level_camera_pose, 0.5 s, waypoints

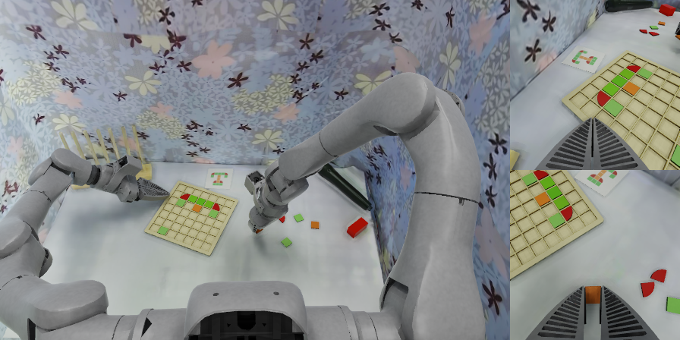R 25 945 601, -16 96 24, 82 -1 57, 21. L -276 975 736, 66 70 26, 36 0 -93, 0. Camera 998, 1 75 66, 100 -2 0
R506736400484596524582499557021 L431744434566570526536500407000

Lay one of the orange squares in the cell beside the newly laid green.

R487736400480596521572500570019 L431744434566571526537500407000
